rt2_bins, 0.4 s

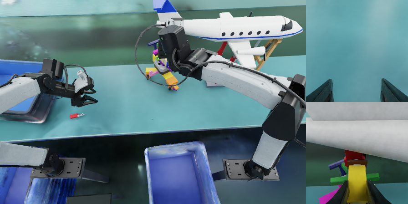R 437 -60 284, 94 7 -34, 6 -100 -2, 20. L 289 273 105, 22 -66 -72, -94 -34 2, 52. Camera -85 -3 714, 49 1 -87, 1 -100 -1

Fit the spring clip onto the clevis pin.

0 128 128 128 128 128 128 211 114 161 119 153 134 125 120
